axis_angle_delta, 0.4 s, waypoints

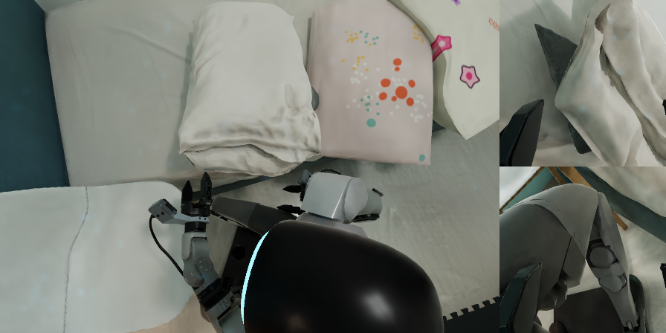R 36 -194 475, 90 12 -42, -11 -87 -49, 78. L 277 -141 659, 32 -95 -7, -64 -27 72, 78. Camera 105 -31 1261, 8 -29 -95, -96 -27 0

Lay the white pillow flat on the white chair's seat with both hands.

right position: 0.0 0.0 0.0; gripper: 7.8
left position: 0.0 -1.3 0.6; rotation: -0.69 0.01 -0.72 1.8
